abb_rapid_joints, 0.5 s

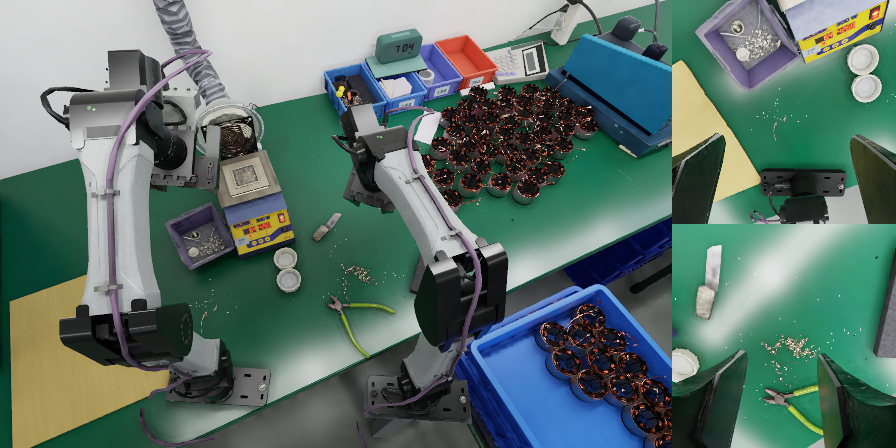R joints 23 96 92 -64 17 37, 345 -88 182, 43 -14 -89, -30 -95 0, 50. L joints 11 84 109 -86 4 9, 272 242 309, 48 1 -88, 1 -100 -1, 87. Camera -134 -24 852, 53 1 -85, 5 -100 2
T_ROB_R: MoveAbsJ [22.7,96.4,91.9,-64.0,17.1,36.7], vmax, fine, tool0;
T_ROB_R: g_MoveTo 50.0;
T_ROB_L: MoveAbsJ [10.5,84.3,108.9,-86.4,4.4,8.9], vmax, fine, tool0;
T_ROB_L: g_MoveTo 87.0;

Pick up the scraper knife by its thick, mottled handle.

T_ROB_R: MoveAbsJ [29.4,104.4,90.5,-55.4,24.6,50.3], vmax, fine, tool0;
T_ROB_R: g_MoveTo 42.1;
